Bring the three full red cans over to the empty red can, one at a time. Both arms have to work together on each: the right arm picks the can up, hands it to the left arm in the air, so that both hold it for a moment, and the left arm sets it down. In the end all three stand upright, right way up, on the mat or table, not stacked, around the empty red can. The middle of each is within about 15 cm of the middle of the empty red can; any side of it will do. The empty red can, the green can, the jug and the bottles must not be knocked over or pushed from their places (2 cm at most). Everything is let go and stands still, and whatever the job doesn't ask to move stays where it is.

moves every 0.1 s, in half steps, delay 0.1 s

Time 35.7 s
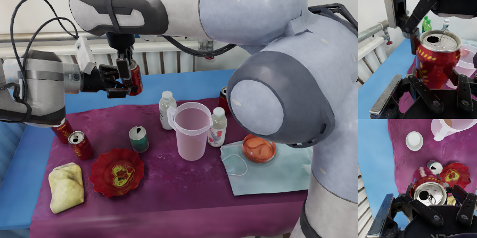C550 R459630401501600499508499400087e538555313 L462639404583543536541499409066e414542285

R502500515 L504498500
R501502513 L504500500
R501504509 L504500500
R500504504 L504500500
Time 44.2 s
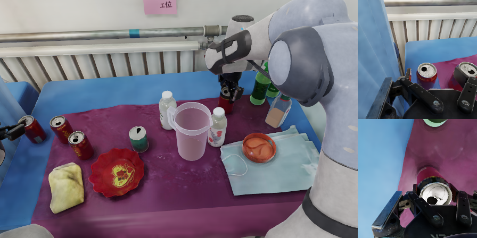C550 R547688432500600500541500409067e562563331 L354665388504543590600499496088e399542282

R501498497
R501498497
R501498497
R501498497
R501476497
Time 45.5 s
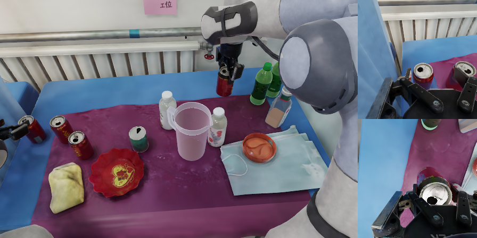C550 R540658431500600500541500409067e561554320 L358666389508544590600499491088e400542282

R354398448 L636438511502540499500
R347420448 L646430508503544498500
R344432450 L648428504503548498500
R344444450 L648430504501550497500
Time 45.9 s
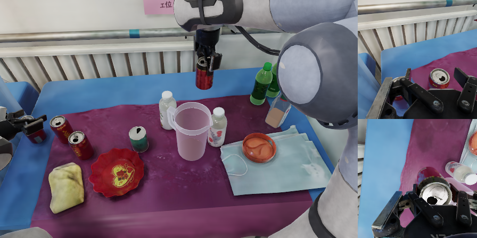C550 R517643423500600500541500409067e556550313 L377660392528543586595500469088e404541279

R342450451 L645434503501552497500
R341454454 L645436506500552500500
R339458455 L642436510500552500500
R335468459 L638436514500552500500
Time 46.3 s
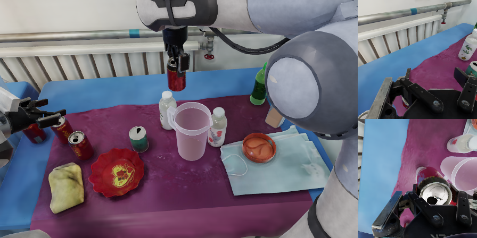C550 R493636414500600500541500409067e550550311 L399652393552543574582499443088e408540275

R331476464 L636434518500552500500
R340492473 L635436521500550500500
R352502480 L634438524500548500500
R386514490 L636448527500546500500
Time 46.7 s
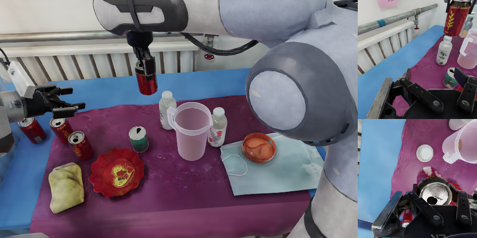C550 R468632405501600501541501409067e543552312 L421644394571543556562499422088e410539274

R413520498 L636460532500542500500
R446524506 L628490541500534500500
R467524510 L621516550497524499500
R481514511 L599532551497514499500
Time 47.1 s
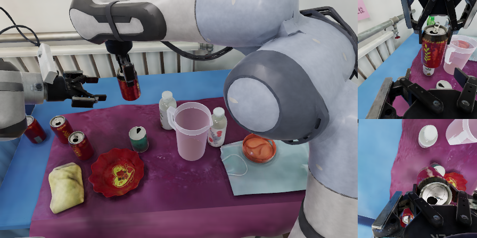C550 R456635402501600501541500409067e537557315 L441638397581542540544500410088e411540277

R485504511 L580538553497506499500
R485498511 L555530551
R485494511 L542520548502494499500
R487496510 L530510540502492499500
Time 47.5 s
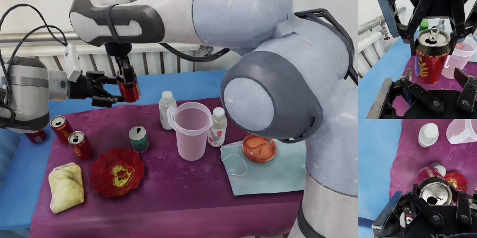C550 R456637403501600500540500409067e537558316 L454644400584543533537498407088e412542286

R487498510 L524504537504492500500
R488500507 L515500530504492500500
R491502505 L509496527504492500500
R493502504 L505496525504494500500
